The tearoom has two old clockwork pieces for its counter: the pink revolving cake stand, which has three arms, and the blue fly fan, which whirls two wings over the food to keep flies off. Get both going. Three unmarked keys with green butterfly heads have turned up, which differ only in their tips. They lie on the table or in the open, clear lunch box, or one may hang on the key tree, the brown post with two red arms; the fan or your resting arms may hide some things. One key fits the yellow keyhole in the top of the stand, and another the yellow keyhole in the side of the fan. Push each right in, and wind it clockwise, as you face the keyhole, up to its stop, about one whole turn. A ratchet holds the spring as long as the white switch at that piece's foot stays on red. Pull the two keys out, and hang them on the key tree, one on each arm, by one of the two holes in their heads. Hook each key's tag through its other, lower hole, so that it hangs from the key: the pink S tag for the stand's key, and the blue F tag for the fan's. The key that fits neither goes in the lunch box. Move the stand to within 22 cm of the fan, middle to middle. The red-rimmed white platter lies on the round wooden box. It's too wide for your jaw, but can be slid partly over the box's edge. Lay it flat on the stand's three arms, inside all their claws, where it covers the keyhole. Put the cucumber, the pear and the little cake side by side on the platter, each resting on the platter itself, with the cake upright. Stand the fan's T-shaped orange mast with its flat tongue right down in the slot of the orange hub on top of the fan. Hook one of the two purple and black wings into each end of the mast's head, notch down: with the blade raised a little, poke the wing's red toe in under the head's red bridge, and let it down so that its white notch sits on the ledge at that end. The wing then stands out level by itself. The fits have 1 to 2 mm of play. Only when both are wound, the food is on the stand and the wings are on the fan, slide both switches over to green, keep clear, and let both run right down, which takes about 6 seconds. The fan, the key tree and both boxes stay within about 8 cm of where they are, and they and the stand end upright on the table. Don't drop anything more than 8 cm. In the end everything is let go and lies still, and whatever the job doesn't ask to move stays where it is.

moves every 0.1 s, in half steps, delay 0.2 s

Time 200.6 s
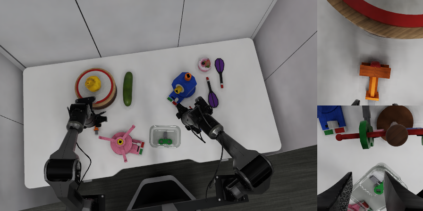C574 R523786311486598516562521425037 L425802310498600494599502511037

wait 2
L498518501
L497536502
L498552504
L498566504500500500500
L497560502
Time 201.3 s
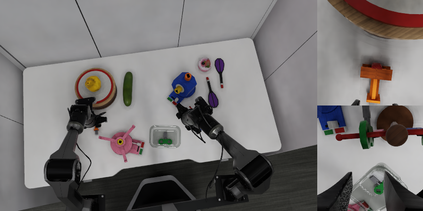C574 R523786311486598516562521425037 L425805311498600495599503511037

L497550502
L498540501
L498534501
L499524498
L499516498
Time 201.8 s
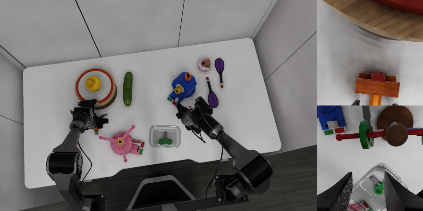C574 R523786311486598516562521425037 L424814311498600496599503511037

L499510496
L499510496
L499510496
L499508498
L500508497
L500508497
L500508497
L499508498
L499508498
L499506498
L499506498
